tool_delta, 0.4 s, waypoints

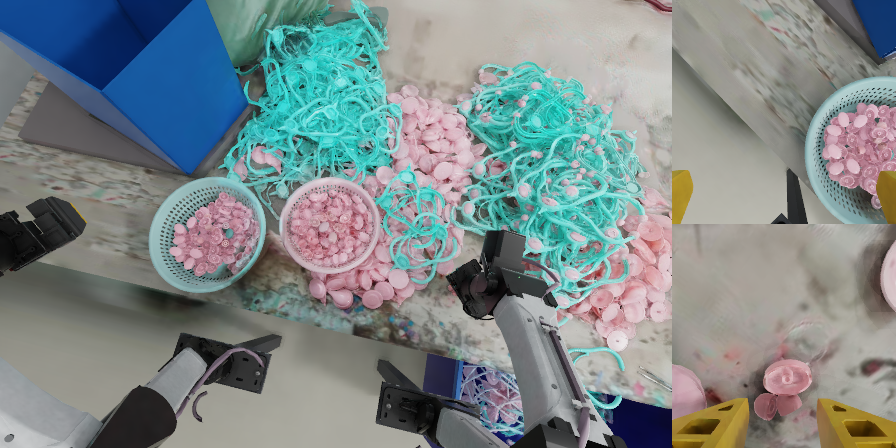R 285 716 60, 10 99 9, 48 3 -88, 33. L -434 442 107, -24 89 39, 83 -1 55, 94. Camera 752, 0 96 28, 100 0 0

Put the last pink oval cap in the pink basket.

R502502526497499507501 L500500500500500500500
